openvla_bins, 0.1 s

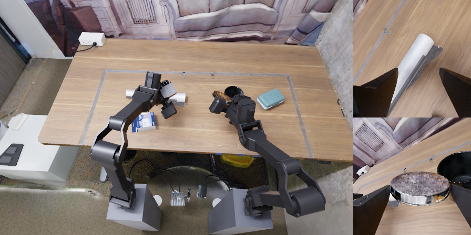R 204 -72 901, -23 -60 77, 88 22 43, 81. L -42 -95 982, 37 -13 92, 48 87 -7, 57. Camera 903, -1 -51 -86

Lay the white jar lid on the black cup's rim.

129 128 128 130 129 127 233 126 128 129 128 127 131 168
